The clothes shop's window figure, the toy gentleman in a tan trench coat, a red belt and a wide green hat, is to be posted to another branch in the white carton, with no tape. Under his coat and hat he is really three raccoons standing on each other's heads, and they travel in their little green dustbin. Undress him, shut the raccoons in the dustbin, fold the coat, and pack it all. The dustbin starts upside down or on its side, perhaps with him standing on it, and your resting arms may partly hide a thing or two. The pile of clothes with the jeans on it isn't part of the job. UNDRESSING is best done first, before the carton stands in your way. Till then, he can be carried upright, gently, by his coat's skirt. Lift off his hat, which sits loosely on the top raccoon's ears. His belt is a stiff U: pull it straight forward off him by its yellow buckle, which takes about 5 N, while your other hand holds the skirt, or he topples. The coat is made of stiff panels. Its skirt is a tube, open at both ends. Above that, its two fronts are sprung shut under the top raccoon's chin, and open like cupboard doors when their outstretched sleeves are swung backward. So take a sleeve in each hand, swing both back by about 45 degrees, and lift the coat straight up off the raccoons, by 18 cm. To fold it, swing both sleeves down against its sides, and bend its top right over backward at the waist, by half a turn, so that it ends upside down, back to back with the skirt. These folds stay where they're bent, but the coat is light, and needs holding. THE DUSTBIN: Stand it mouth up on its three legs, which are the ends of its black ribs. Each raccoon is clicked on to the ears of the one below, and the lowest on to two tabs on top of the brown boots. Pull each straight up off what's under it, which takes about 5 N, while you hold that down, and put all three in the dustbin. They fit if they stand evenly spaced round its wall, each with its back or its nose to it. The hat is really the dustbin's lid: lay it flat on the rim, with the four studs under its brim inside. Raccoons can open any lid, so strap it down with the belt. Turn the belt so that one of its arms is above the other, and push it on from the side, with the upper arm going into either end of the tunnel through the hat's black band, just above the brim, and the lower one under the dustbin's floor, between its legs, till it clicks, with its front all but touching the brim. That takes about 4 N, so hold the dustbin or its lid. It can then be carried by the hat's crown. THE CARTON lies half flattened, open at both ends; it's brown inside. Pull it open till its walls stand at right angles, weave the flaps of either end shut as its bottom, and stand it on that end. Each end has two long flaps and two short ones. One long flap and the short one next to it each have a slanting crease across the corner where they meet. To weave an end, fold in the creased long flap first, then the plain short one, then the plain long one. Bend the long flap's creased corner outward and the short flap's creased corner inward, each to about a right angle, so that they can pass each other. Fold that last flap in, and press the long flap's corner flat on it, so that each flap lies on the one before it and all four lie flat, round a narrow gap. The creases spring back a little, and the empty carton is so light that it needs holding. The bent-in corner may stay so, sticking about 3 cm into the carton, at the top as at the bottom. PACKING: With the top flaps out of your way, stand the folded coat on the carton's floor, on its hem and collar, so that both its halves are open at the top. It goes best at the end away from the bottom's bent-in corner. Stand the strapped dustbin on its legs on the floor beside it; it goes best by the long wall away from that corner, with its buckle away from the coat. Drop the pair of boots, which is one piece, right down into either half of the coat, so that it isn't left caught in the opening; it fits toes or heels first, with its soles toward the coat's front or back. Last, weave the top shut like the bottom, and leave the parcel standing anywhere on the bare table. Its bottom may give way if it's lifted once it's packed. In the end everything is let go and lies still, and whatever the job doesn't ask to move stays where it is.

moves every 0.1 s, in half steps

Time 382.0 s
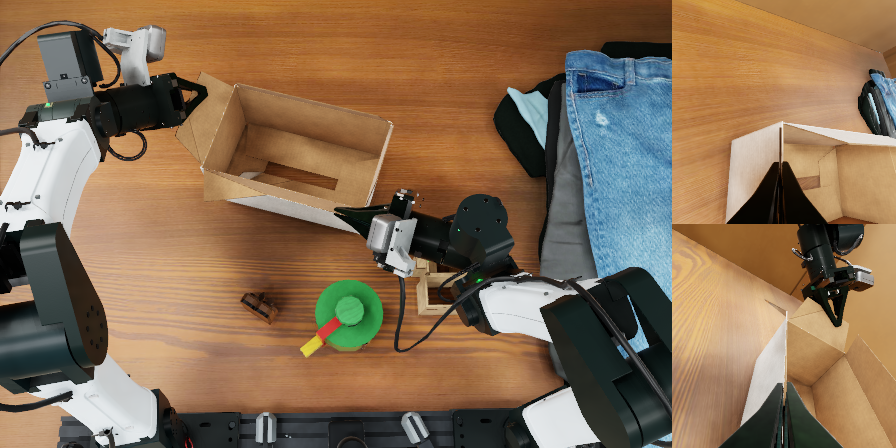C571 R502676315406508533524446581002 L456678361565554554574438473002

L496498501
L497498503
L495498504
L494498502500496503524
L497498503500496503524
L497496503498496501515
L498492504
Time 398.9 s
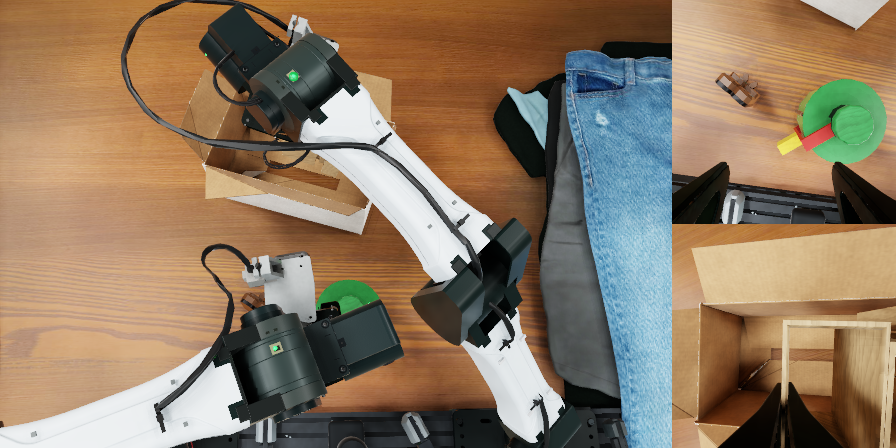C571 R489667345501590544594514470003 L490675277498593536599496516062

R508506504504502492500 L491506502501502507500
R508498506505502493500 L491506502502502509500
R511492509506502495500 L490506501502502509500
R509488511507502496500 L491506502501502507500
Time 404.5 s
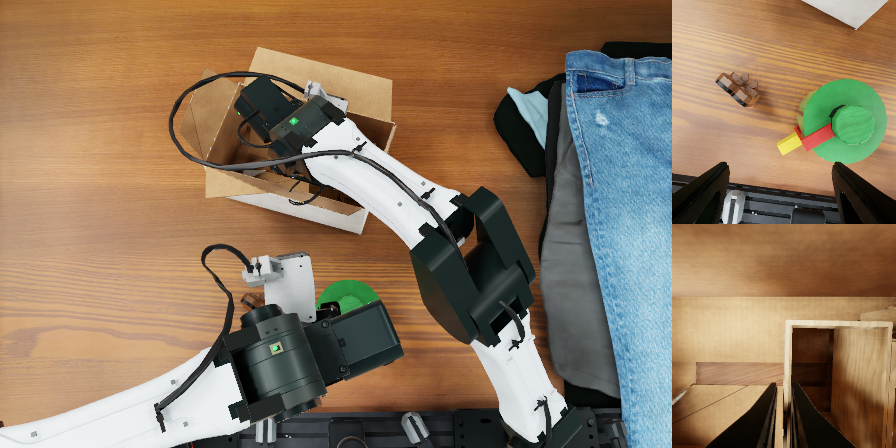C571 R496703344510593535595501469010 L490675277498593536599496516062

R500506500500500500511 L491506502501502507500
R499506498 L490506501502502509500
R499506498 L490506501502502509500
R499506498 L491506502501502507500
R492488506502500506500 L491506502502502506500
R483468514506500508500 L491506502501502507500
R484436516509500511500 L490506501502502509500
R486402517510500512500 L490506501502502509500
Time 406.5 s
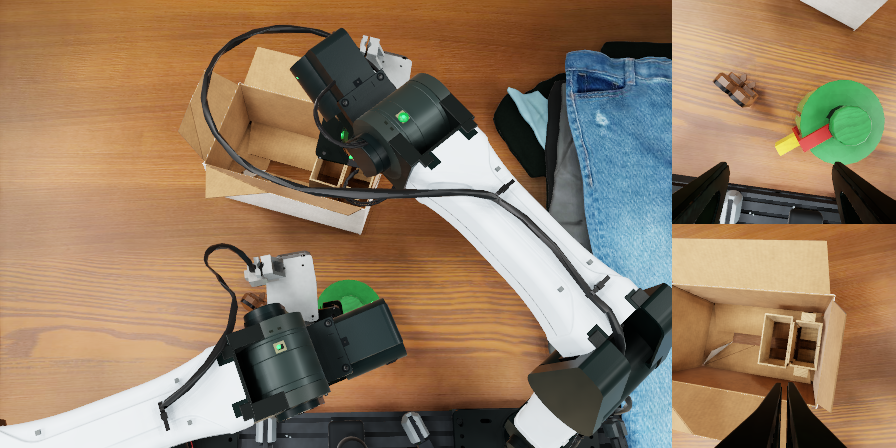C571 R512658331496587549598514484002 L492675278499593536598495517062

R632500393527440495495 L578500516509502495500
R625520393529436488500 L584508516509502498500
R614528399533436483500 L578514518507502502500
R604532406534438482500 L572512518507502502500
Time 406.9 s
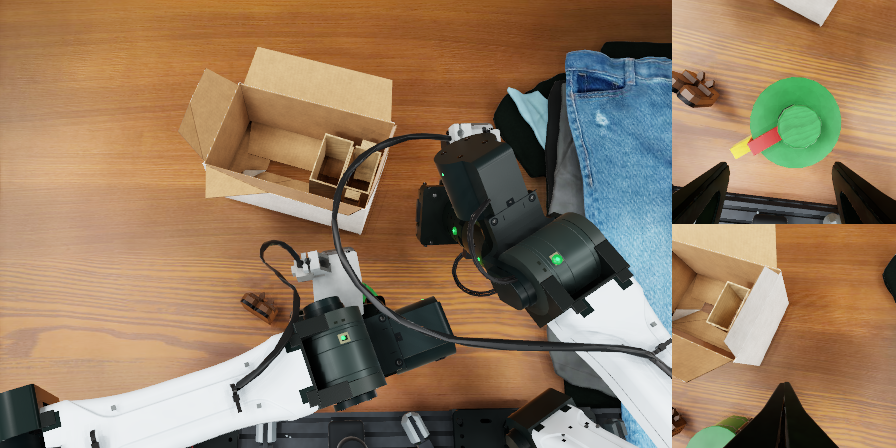C571 R533661315486579560599512507000 L503678279500593537598493516062

R573526428530448483504 L554504515508502501500
R544520447521456485500 L542500512510502499500
R509520474508468488500 L506510508505500506500
R495526488497478490500 L482520507500500513500
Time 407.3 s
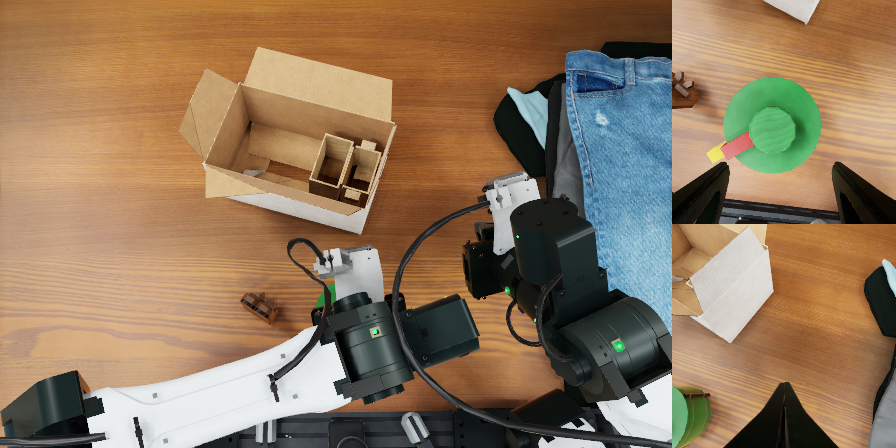C571 R545665305482572567597500526000 L509680281500593537598494516062

R491516495496486495500 L481518505500500513500
R490510498497490500500 L484518503500502513500
R492504496498492501500 L487516503502502512500
R492502496500492503500 L487514503501502510500
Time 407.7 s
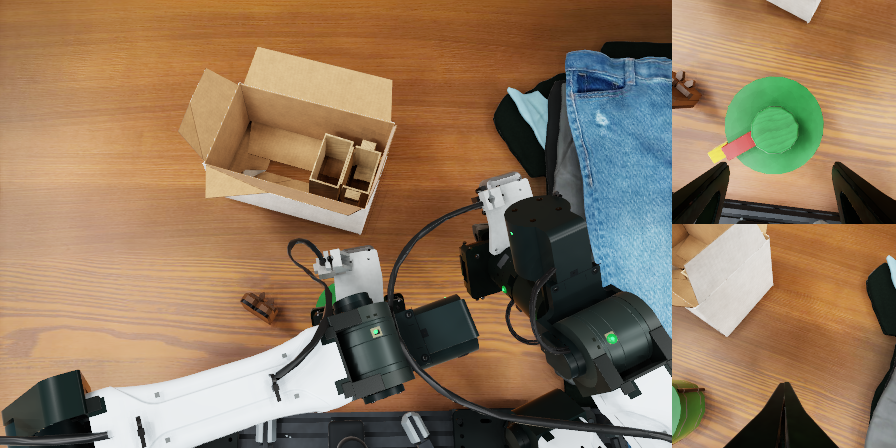C571 R545667306483574565596498528000 L508680281499593536599494516062

R492502496500492503500 L487514503501502510500
R492502496500492503500 L487514503501502510500
R492502496500494503500 L487512503501502510500
R492502496500494503500 L487512503501502510500
R492500496498494504500 L487512503501502510500
R491502495499492506500 L488512502501502510500
R491500495499492506500 L488512502501502510500
R492502496498494504500 L490512503502502509500
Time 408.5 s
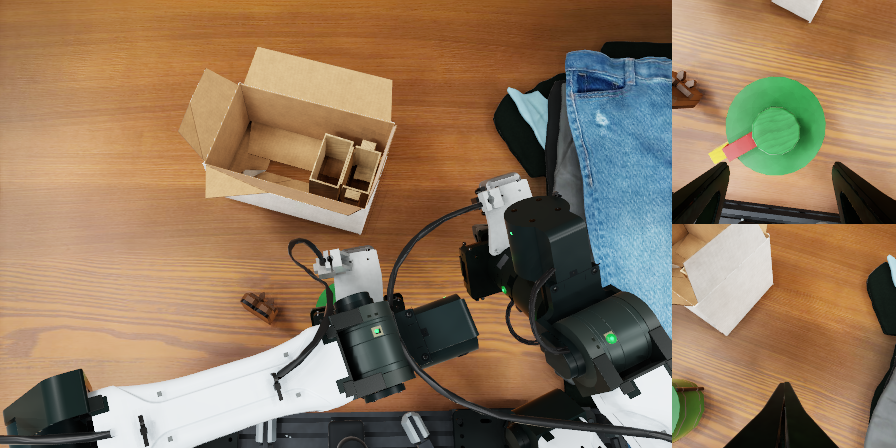C571 R545667305483574565596497528000 L508681281499593536599495516062

R492498496501494504500 L491510505502502509500
R492498496501494504500 L491508502502502509500
R492500496501494504500 L493508504502502506500
R492500496499494506500 L493506504502502506500
R492498496499492506500 L493506504502502506500
R490498498501492504500 L493506504502502506500
R490498498501492504500 L493506504502502506500
R490498498501494504500 L490506503502502509500
R492498496501494504500 L490506503502502509500
R493498498501494504500 L493504504502502506500
R490498498499494506500 L494504505502502506500
R492498496499494506500 L494504505502502506500
R492498496501494504500 L493504504502502506500
R492498496501494504500 L496514508504502505500
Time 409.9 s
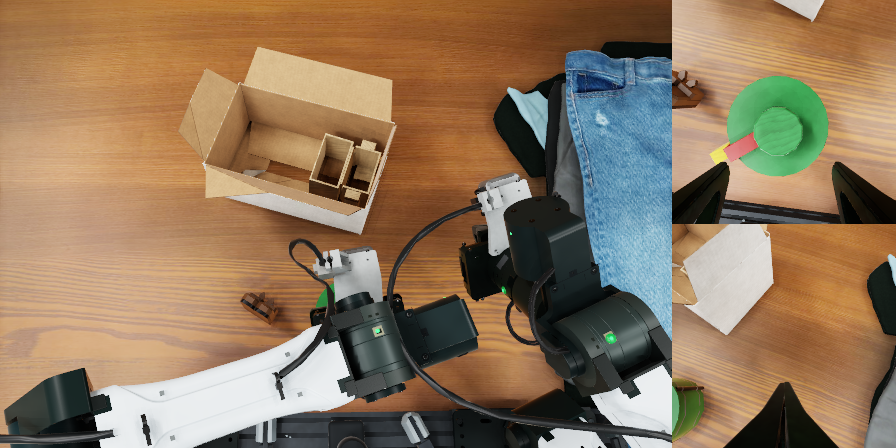C571 R545667305483575564596497528000 L508681281498593536599496516062

R493498498501494504500 L499522514504504502500
R490498498499494506500 L497540521504504505500
R492498496499494506500 L493550526504504505500
R492498496501494504500 L491552523504506507500
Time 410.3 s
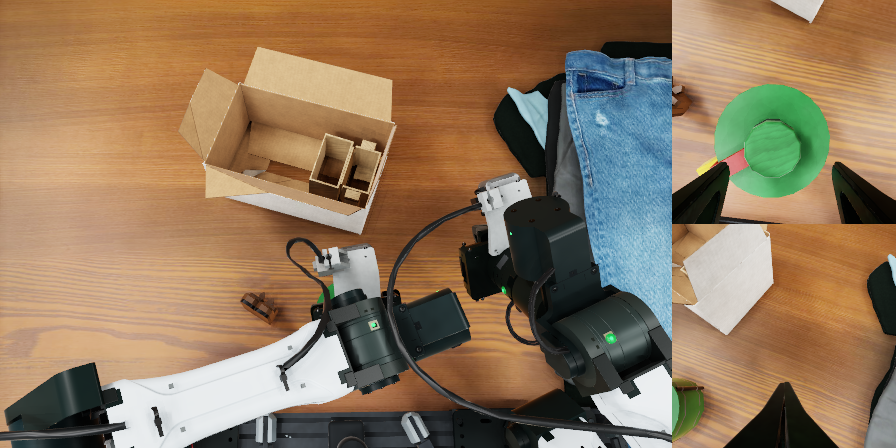C571 R545667305483575564596497528000 L508687283499593537598494517062

R493496498501494504500 L488550520502506509500
R493498498501494504500 L490536516502506509500
R490498498501494504500 L492526512501504507500
R490498498501494504500 L490516506501504507500
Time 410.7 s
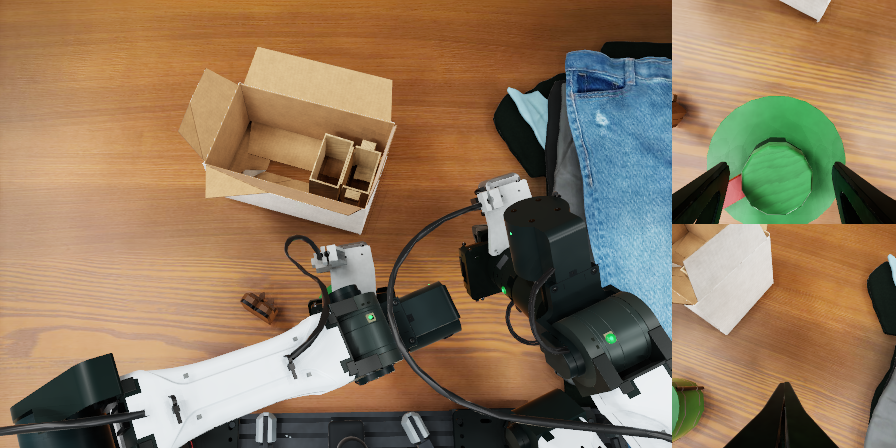C571 R545667305483575564596497528000 L507692285498593537599495516062

R492498496499494506500 L488512502499504508500
R490498498499494506500 L490510501501504507500
R490498498499494506500 L493508501501504507500
R492498496501494504500 L493508501501504507500
R492498496501494504500 L494508502501504507500
R492498496501494504500 L494508502501502507500
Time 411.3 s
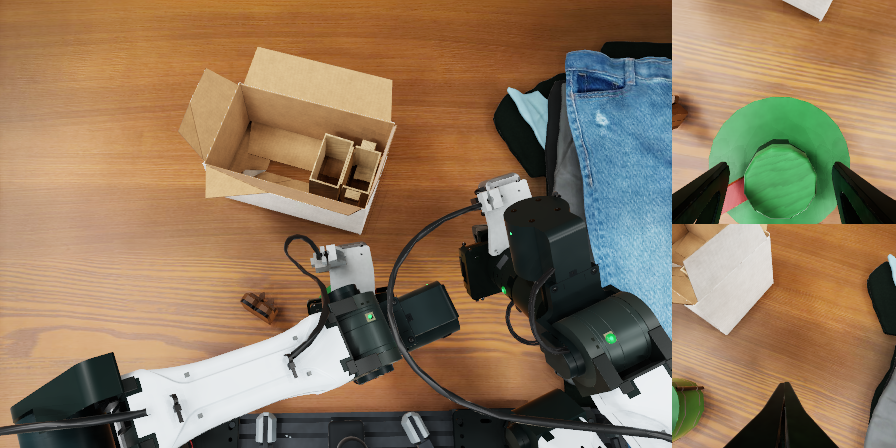C571 R545667305483575564596497528000 L507692285498593537599496516062

R490498498499494506500 L494508502501502507500
R490498498499494506500 L494506502502502506500
R493498498501494504500 L494504502
R493496498501494504500 L494504502
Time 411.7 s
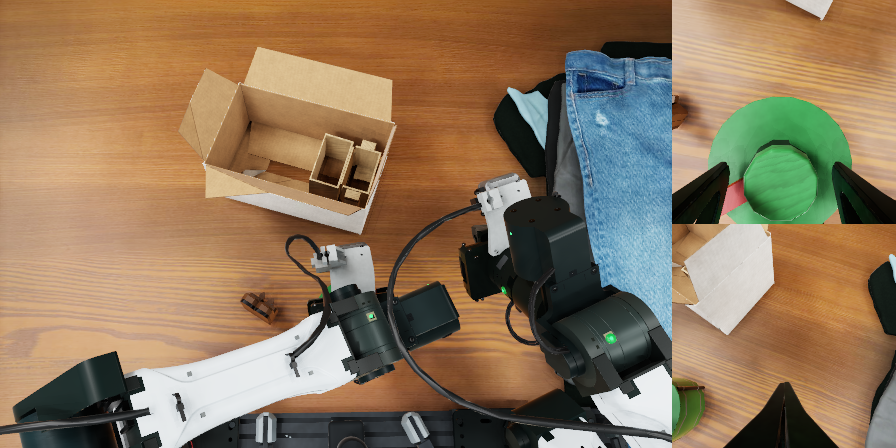C571 R545668305483575564596498529000 L507693285497593536599497516062

R493498498501494504500 L494504502
R493496498501494504500 L494504502
R493496498501494504500 L494504502
R493496498501494504500 L494504502
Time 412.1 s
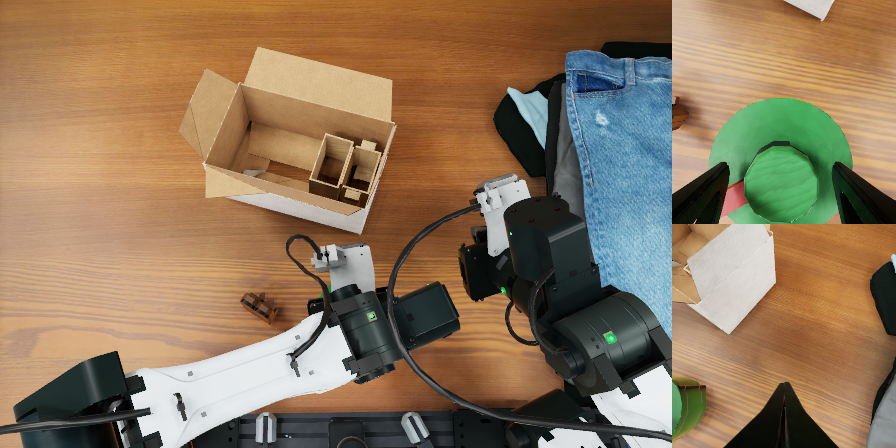C571 R545668305482575564596498529000 L506693286497593537599497515062

R493496498 L496504501
R493496498 L497502500
R494496499
R494496499
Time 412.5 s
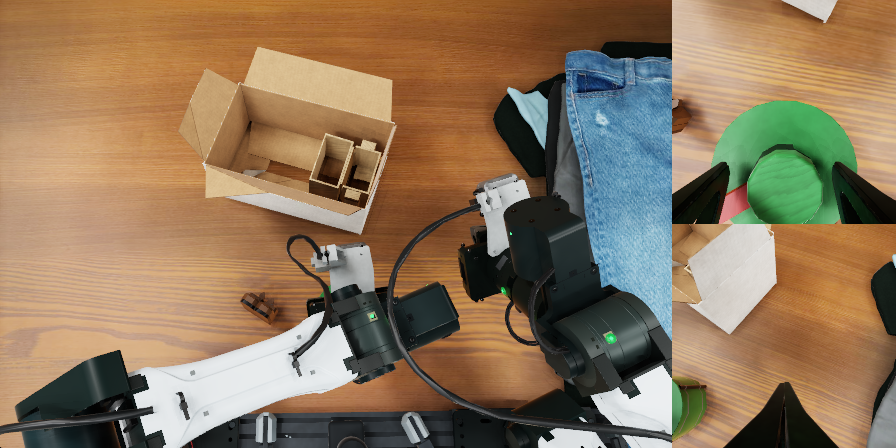C571 R545668305482575564595498530000 L506693286496593537599499515062

R494496499
R494496499 L499500498500502500494
R494496499 L502500499500502500494
R497496500 L502500499500502500488
R497496500 L502498499499500498488
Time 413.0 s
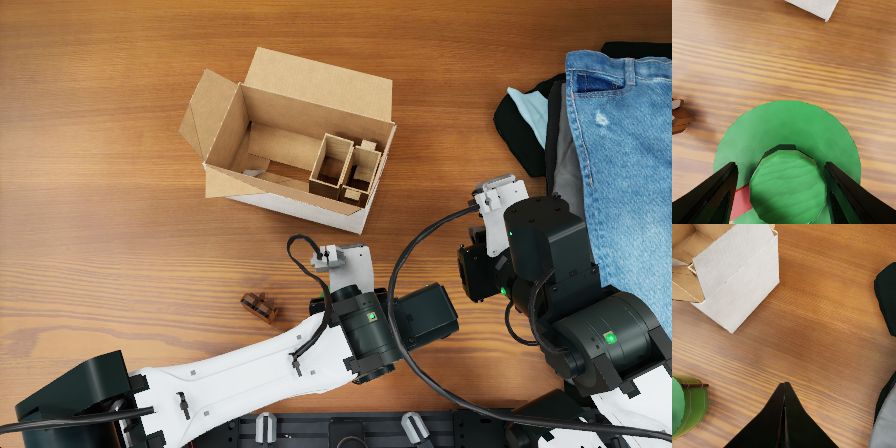C571 R544668305481575563595499531000 L506693286495593537599499514049

R497496500 L502498499499500498488
L502498499499500498488
L502498499499500498488
L502498499499500498488
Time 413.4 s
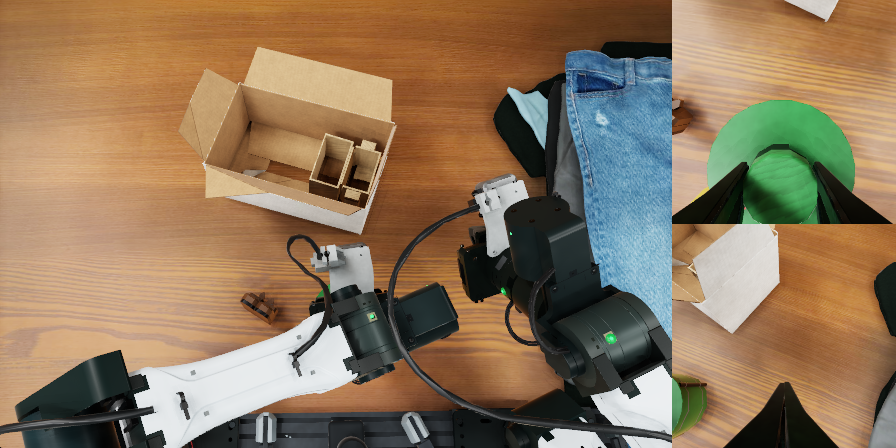C571 R544668305480575564595499531000 L506693286495593537599499514038

L503498500499500498494
L503498500499500498494
L503498500499500498494
L503498500499500498504
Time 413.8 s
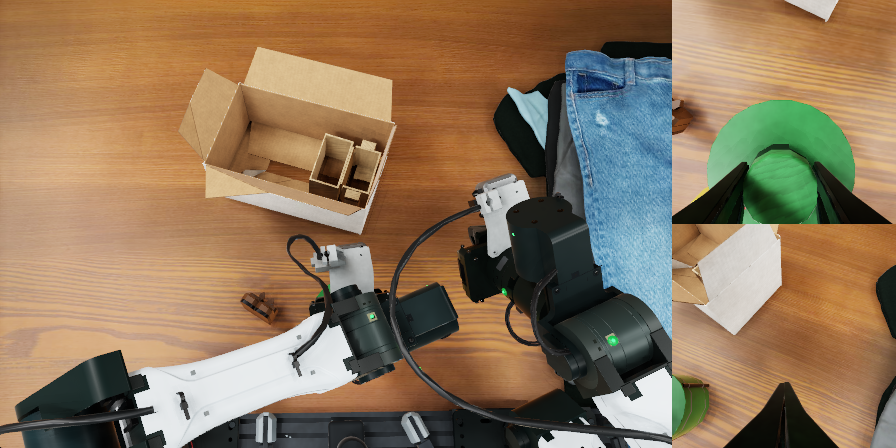C571 R544667305479574564595499532000 L506693286495593537599499514038

L515468506502500490500
L526436509506500482500
L525400511506504482500
L523370512507506481500
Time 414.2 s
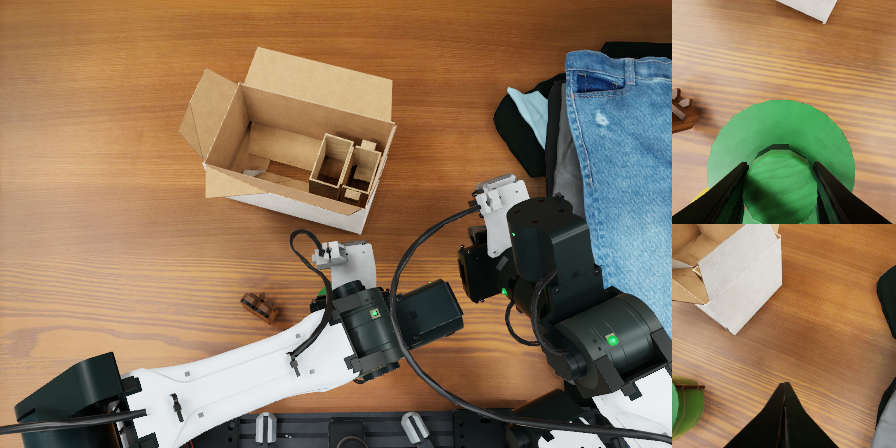C571 R544667305479574564595500532000 L506688285495593536599501513038

L517344517510516481500
L510334518510524481500
L502332524511536483500
L497332528511546485500
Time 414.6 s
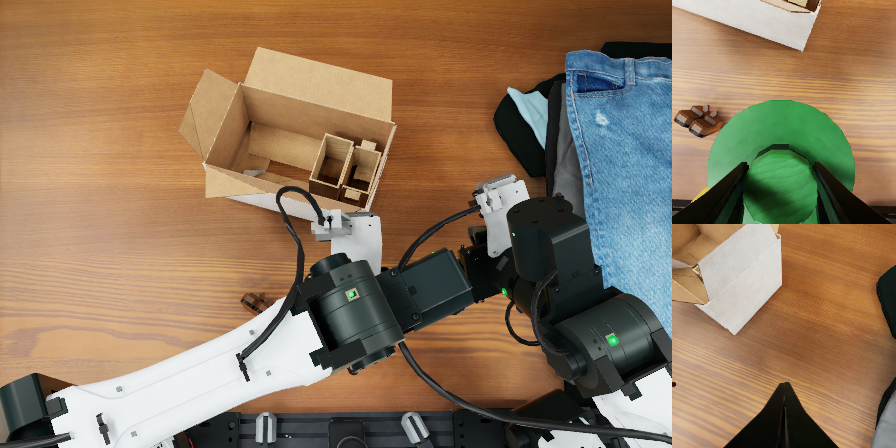C571 R544667305479574564595500532000 L505666288501593537600498502038

L495346538509556492500
L496358545507562496500
L490374560509572498500
L487390571508582501500
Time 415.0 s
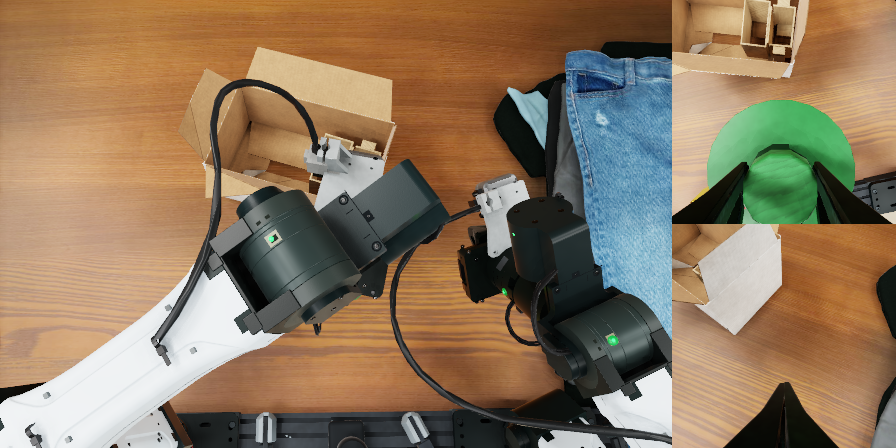C571 R544667305479574564595500532000 L502644297512592538597497476038

L479418590511592504500
L477434600515602503500
L477452610523604502500
L481460615530606498500
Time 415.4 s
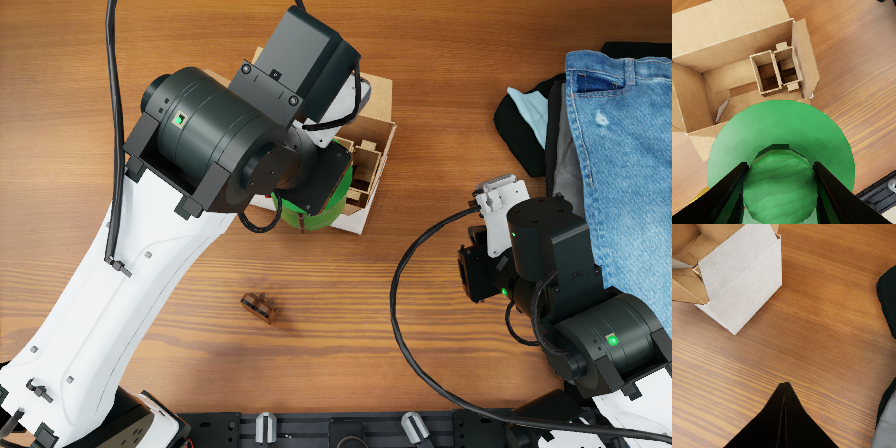C571 R544667305479574564595500532000 L493637317523591534580502441038

L481470612529596497500
L481472612530586496500
L483484608527570495500
L482496606525556495500
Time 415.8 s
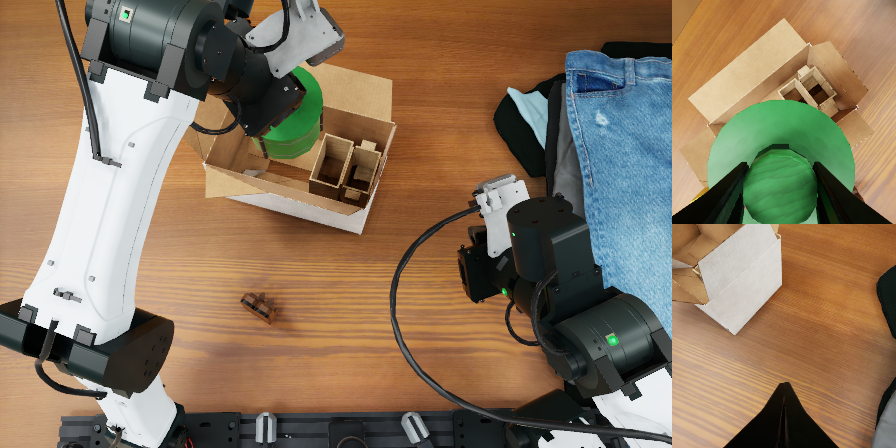C571 R544667305479574564595500532000 L487638335532589533558509419038

L487512594519540495500
L492524585516528494500
L498550554503518500500
L497570531491510505500
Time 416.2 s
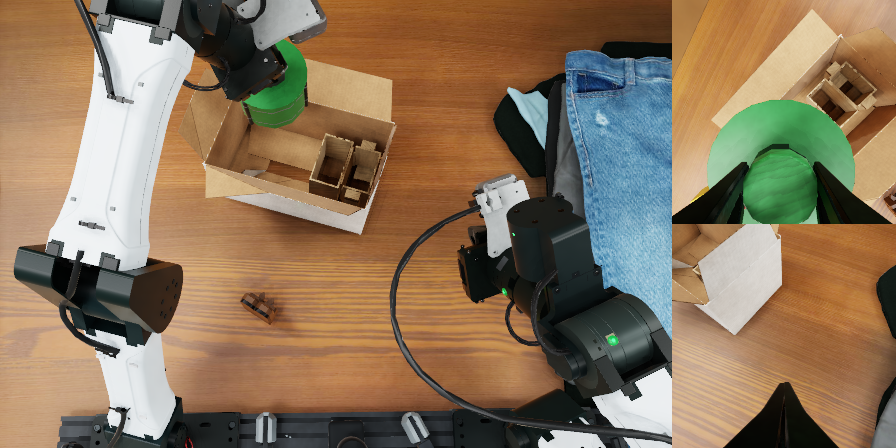C571 R544667305479574564595500532000 L482648350533590529545512412038

L508574506483508504500
L515572503483506504500
L518550503490504501500
L520528502494504499500
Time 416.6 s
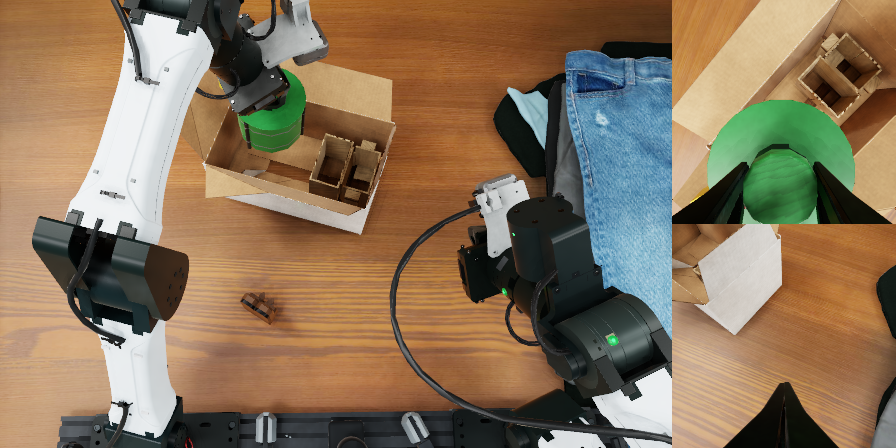C571 R544667305479574564595500532000 L482661350529594518544504410038

L514506501498502494500
L510496499498502488500
L512490498498502488500
L515488496500504487500
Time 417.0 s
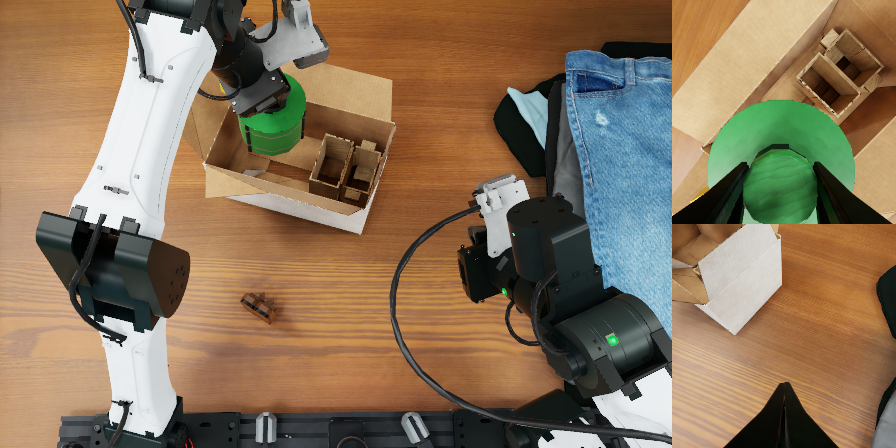C571 R544667305479574564595500532000 L482662350529594516543502410038

L514488498501502489500
L514488501502502490500
L514488501502502490500
L514488501502502490500
L514488501502502490500
L514488501502502490500
L514488501502502490500
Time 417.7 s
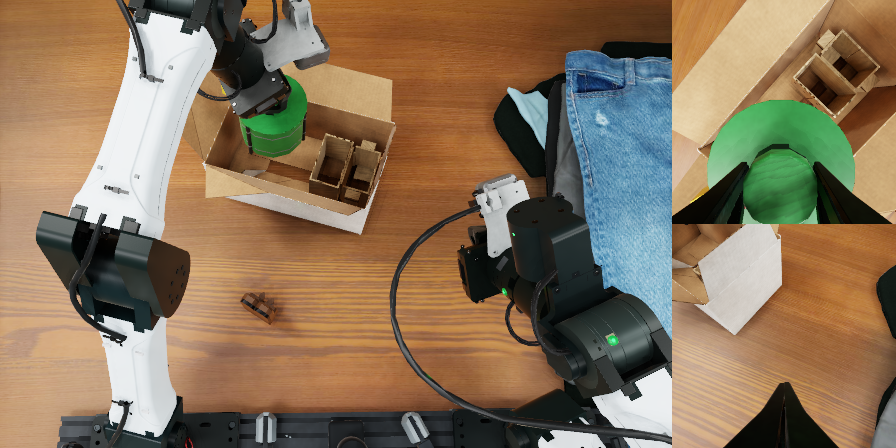C571 R544667305479574564595500532000 L482662349530594515543501410038

L511488501502500490500
L508490501502500493500
L504490502
L501492502
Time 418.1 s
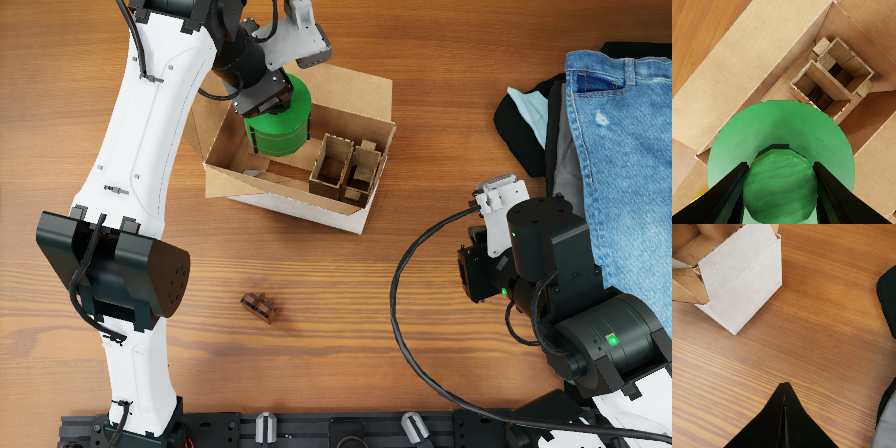C571 R544667305479574564595500532000 L483662349533593515542500409038

L501492502
L501492502
L501492502
L501492502
L501492502
L501492502
L501492502
L501492502
L498492501
L500492503
L503486503507496496500
L504478505512494493500
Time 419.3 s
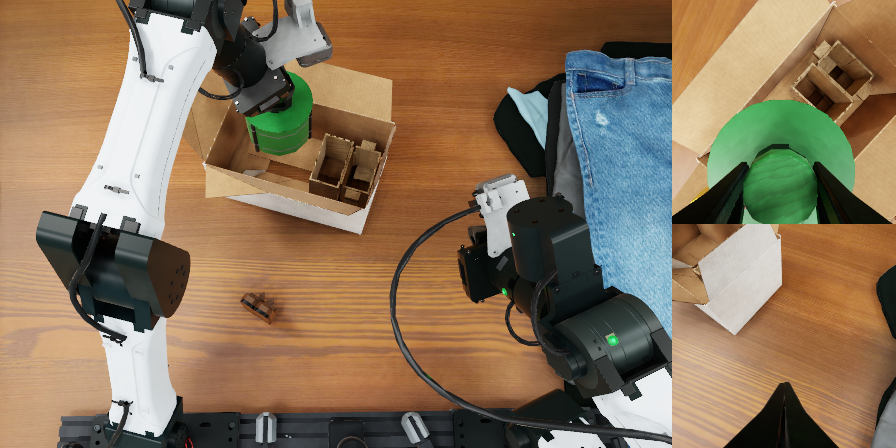C571 R544667305479574564595500532000 L484663351534593517542501409038

L508498501512492493500
L511506491509492492500
L508514488508492494500
L510522487505494496500
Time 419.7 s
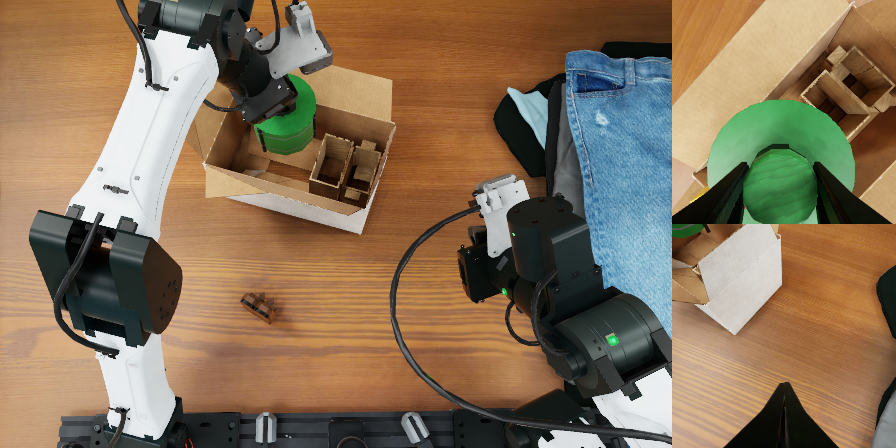C571 R544667305479574564595500532000 L485668352535591521545503411038

L508528488
L505528491
L504526492
L504524492506498498500
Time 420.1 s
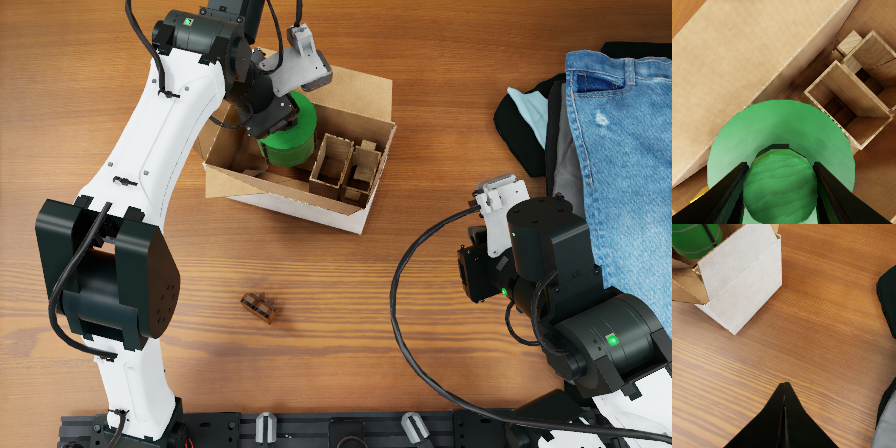C571 R544667305479574564595500532000 L485680353535591520546502411038

L504536492503498497500
L505546491499500498500
L505532491
L508520494
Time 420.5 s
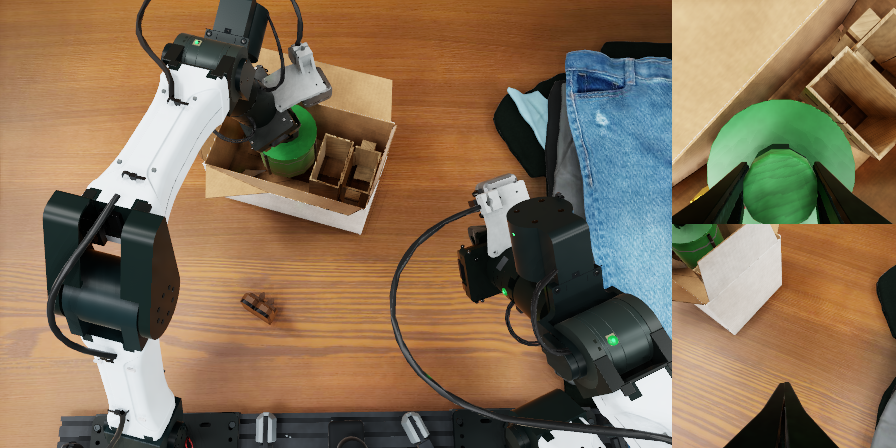C571 R544667305479574564595500532000 L485688352536591520546502411038

L502512493
L497508490498500501500
L497504490
L498498494
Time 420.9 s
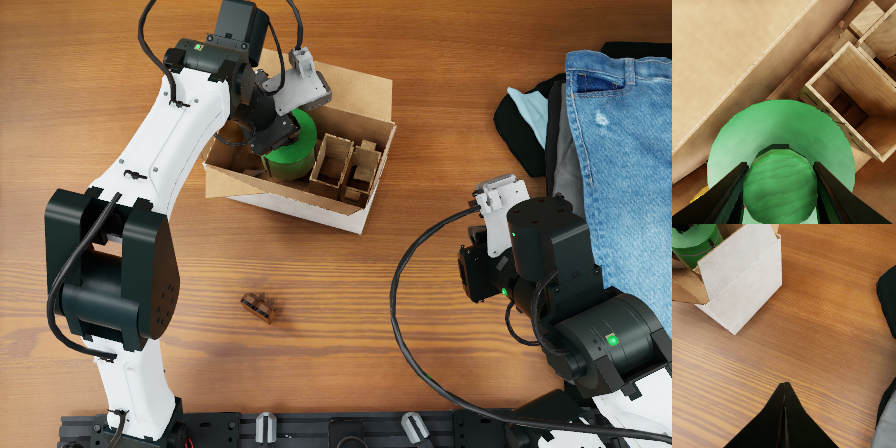C571 R544667305479574564595500532000 L485690352536591519546501411039

L498498494
L498498494
L498498494
L498498494
L498498494
L496496495
L497494497
L497492500
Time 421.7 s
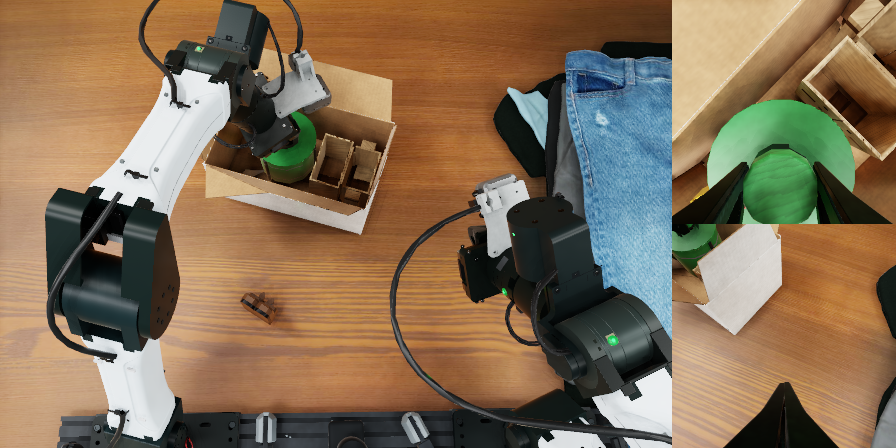C571 R544667305479574564595500532000 L485690351535592518546500411039

L498490501
L498490501
L498490501
L498492504
L499492508507500499500
L499500508507500499500
L499506506
L498506501
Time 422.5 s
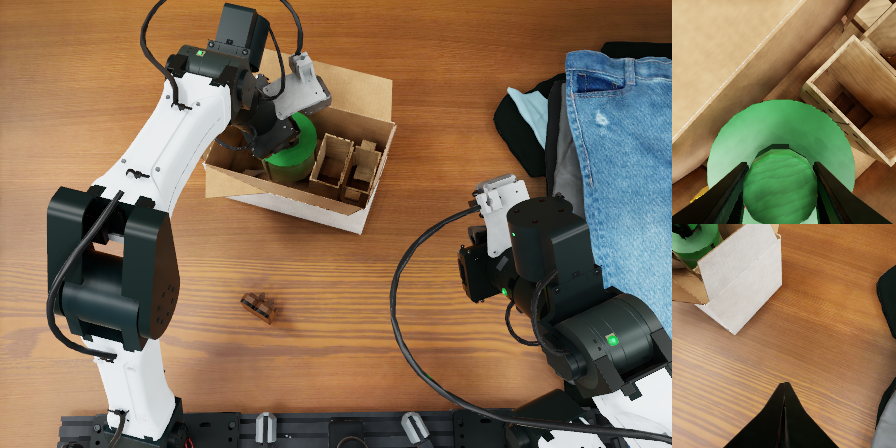C571 R544667305479574564595500532000 L485692352536591520546501411039

L497502503
hold
hold
L496500498500500500500
L496502495
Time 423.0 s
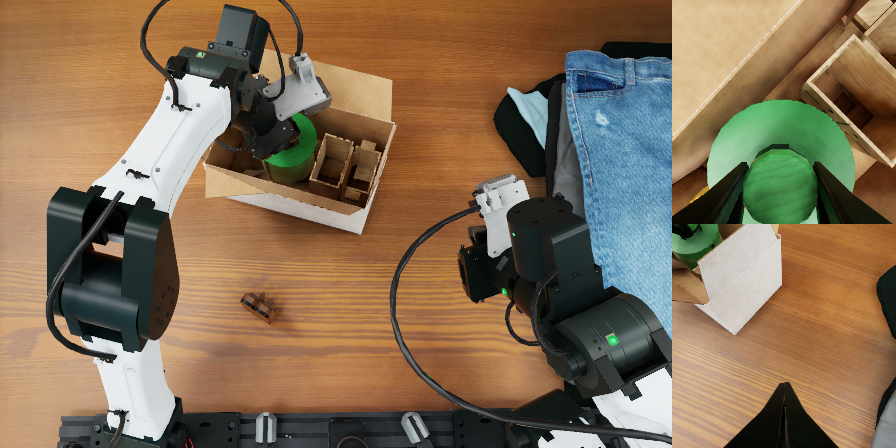C571 R544667305479574564595500532000 L485692352536591520546502411039

L496502495498500501518
L496502495498500501518
L496502495498500501511
L496502495
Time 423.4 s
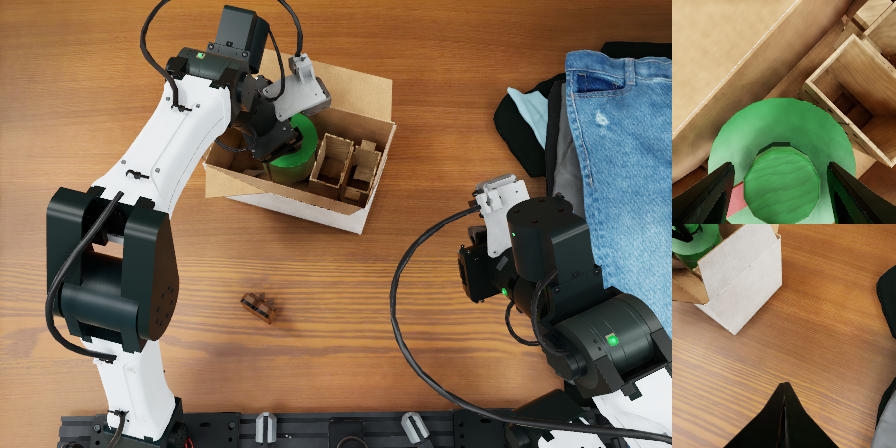C571 R544667305479574564595500532000 L485692351536591520546501411056

L496502495
L497502497
L497494503500500500500
L499486506503500500500
L499446511509500498500
L501406517515500496500
L501372517517500496500
L503352513517500496500
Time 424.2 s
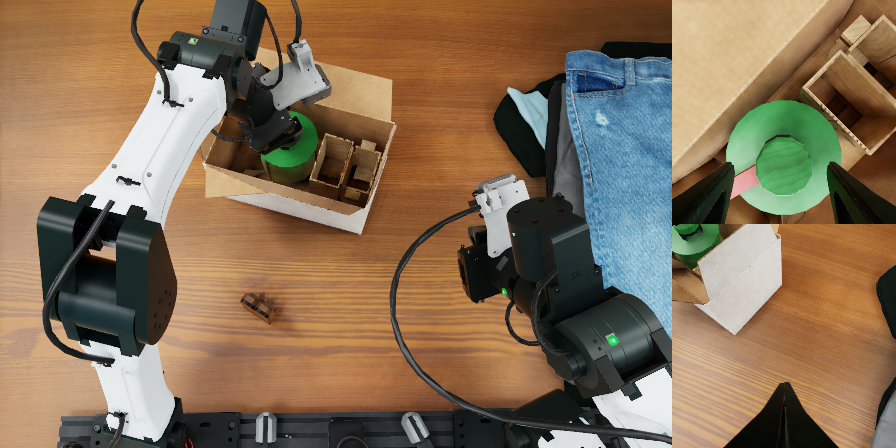C571 R544667305479574564595500532000 L485682352536591521546502411056

L502366509509500498500
L504386507504502499500
L504398489504510505496
L505414472502520509500
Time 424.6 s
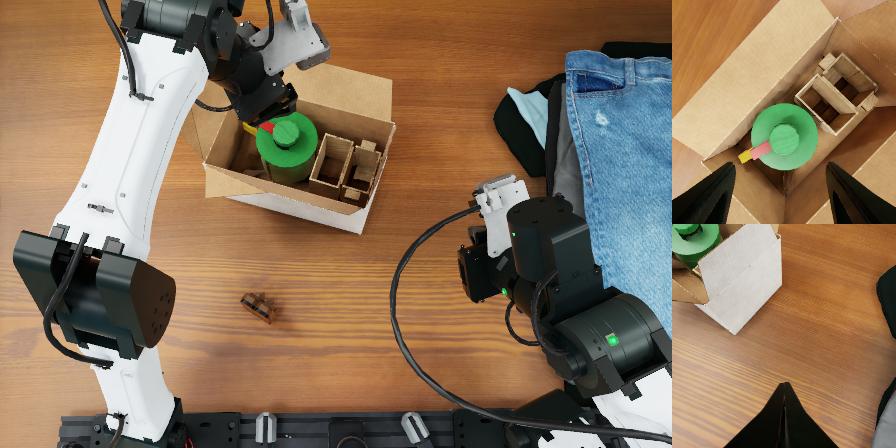C571 R544667305479574564595500532000 L484659349537590523544505410053

L491444424500540518493
L479464387502558527495
L471496360504574530494
L469504351512584527500
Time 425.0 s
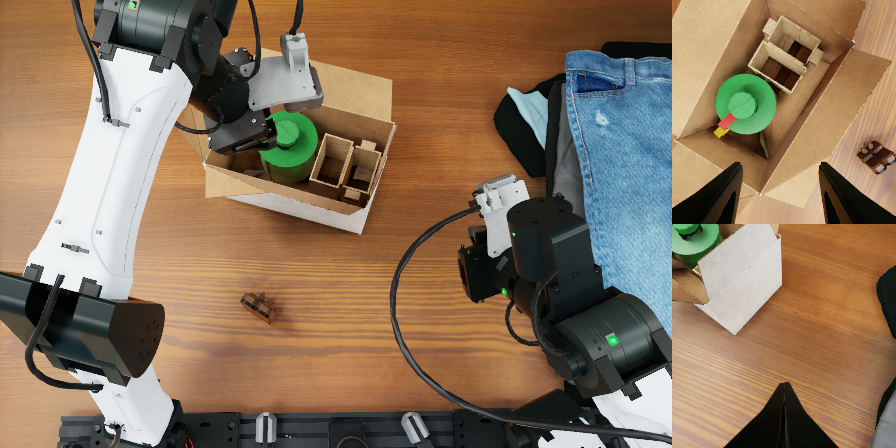C571 R544667305479574564595500532000 L480655330532594511520505402045

L469544357511588522494
L469580367508586522500
L474616381504580520500
L474630388500576518500
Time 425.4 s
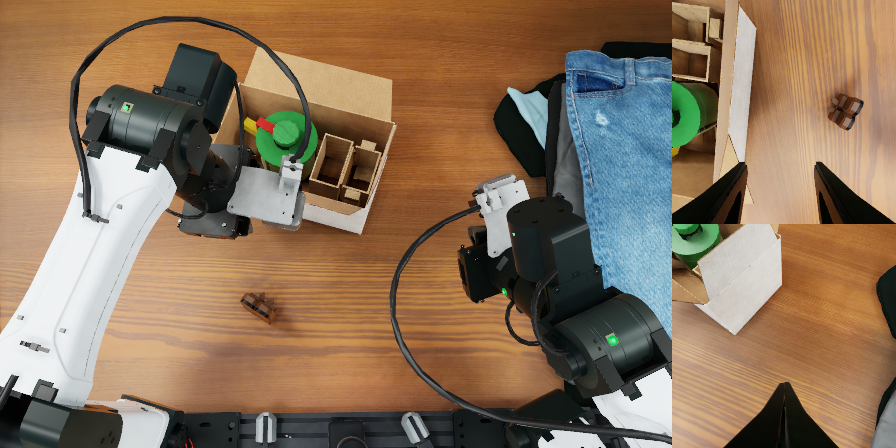C571 R544667305479574564595500532000 L475668307527596502480507402040

L476632403499568514500
L478630411497562513500
L485602435501548510500
L489574452499536508500
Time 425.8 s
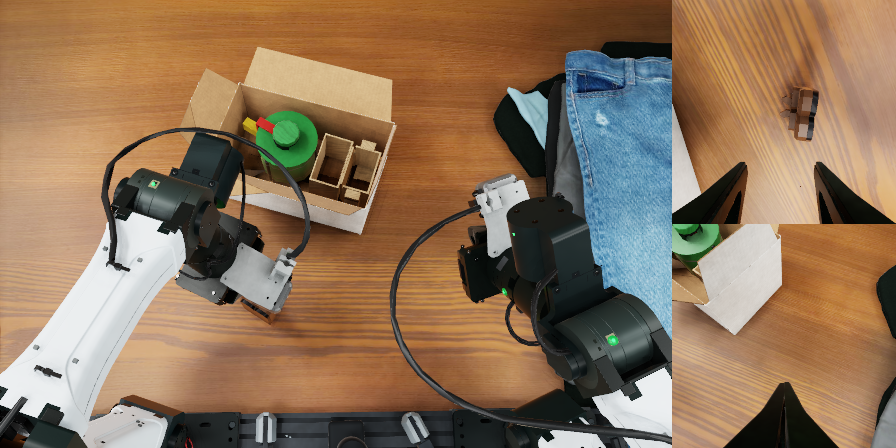C571 R544667305479574564595500532000 L472689294523597493454505411040

L493542472495520504500
L495526481488508502500
L497514490490504501500
L501512492492504499500
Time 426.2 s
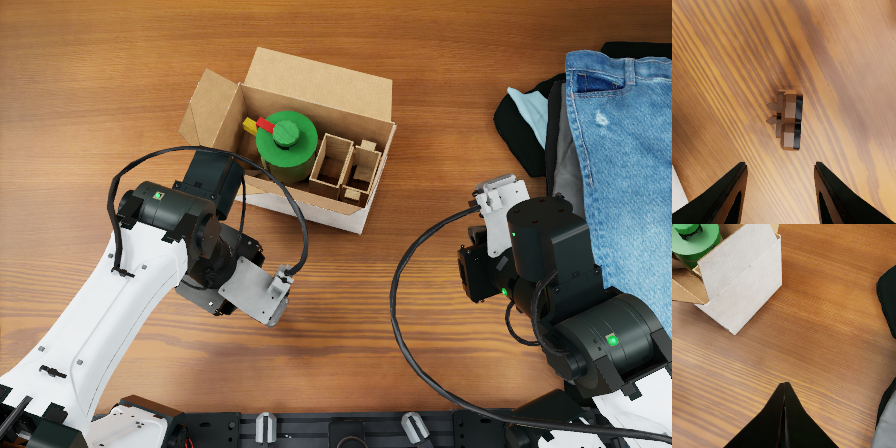C571 R544667305479574564595500532000 L471691292522597492450504414040

L501512492490502501500
L499512493491502502500
L499512493491500502500
L499510493491500502500
L499510493491500502500
L498510494491500502500
L498510494491500502500
L499510493491500502500
L498510494493500501500
L498510494493500501500
L499510493491500502500
L499510493491502502500
L499510493491502502500
L508520491494502502500
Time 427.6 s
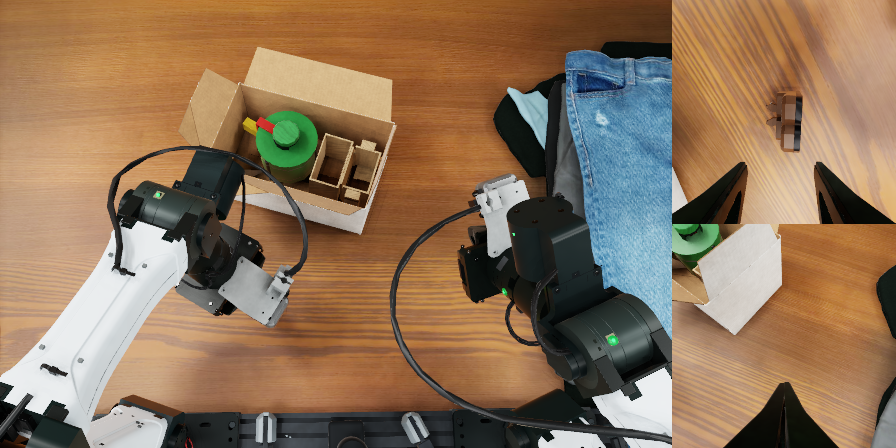C571 R544667305479574564595500532000 L471692292523597491449504414040

L517528489496504501500
L523548481494504502500
L525558474491504502500
L518560472490502503500
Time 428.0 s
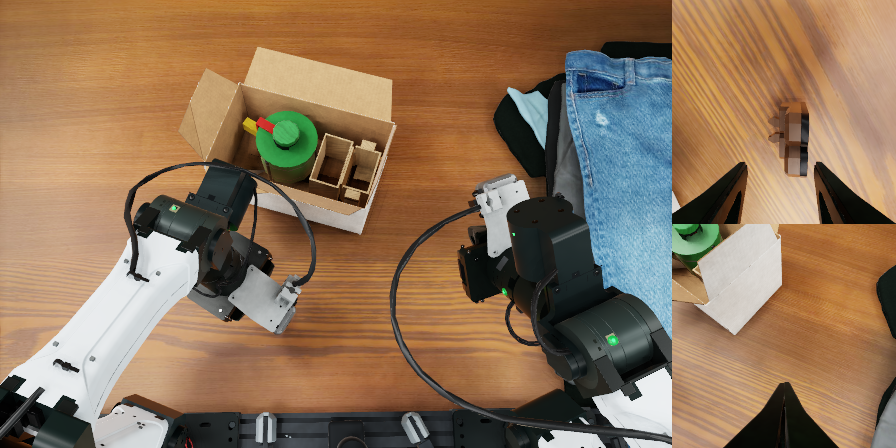C571 R544667305479574564595500532000 L474698291524597492446506416040

L515558474488500505500
L512544480490498503500
L509534482490498503500
L498522486490498503500
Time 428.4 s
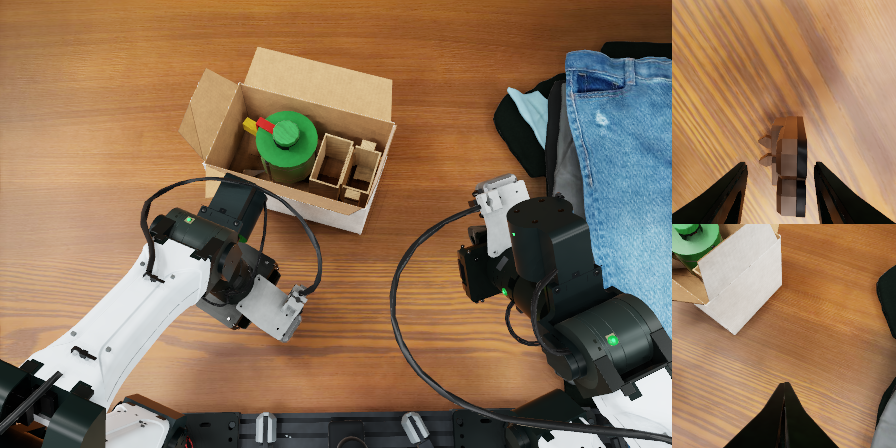C571 R544667305479574564595500532000 L475703289523597491446506416040

L491516486488498505500
L493512488490498503500
L495512488490500503500
L495512488490500503500
L495512488490500503500
L497512490491500502500
L498512491491500502500
L497512490491500502500
L495512488491500502500
L495510488493500504500
L495510488491500505500
L495510491493500504500
L495510491493500504500
L495510491493500504500
L497510490493500504500
L495510491493500504500
L492510491493502504500
L489510491493502504494
L489512491494504505494
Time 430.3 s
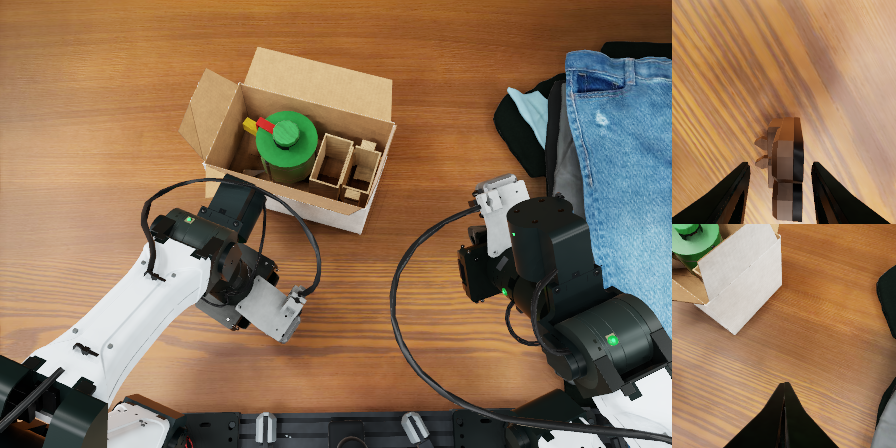C571 R544667305479574564595500532000 L475704289523597491446505416036

L492510491493504504488
L494510490493502504488
L495510491493502504488
L495510491493500504488
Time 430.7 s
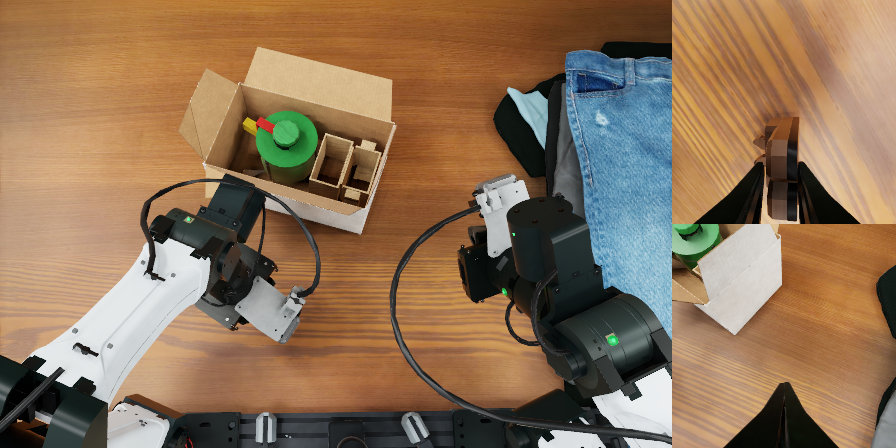C571 R544667305479574564595500532000 L475704289523597491445505416019

L495510491493500504489
L495510491493500504490
L495510491493500504494
L495510491493500504494
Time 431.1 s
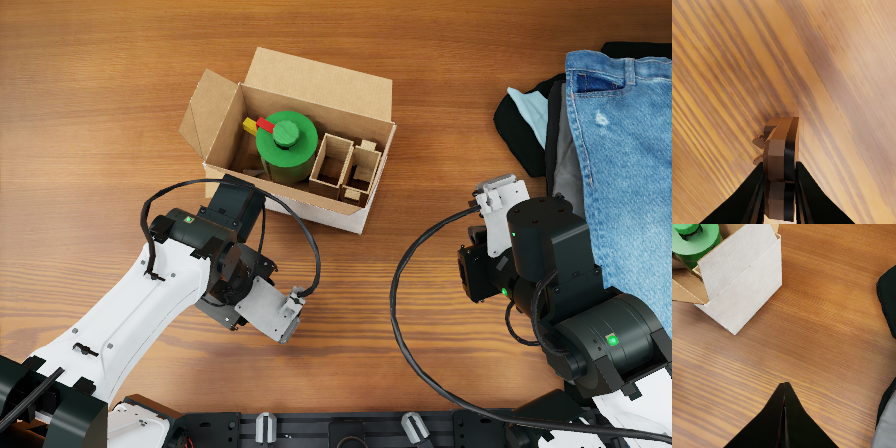C571 R544667305479574564595500532000 L475704289523597490445505416018

L495510491493500504494
L495510491493500504504
L496508495494500502500
L497504497
L502470509502496499500
L508436522509490498500
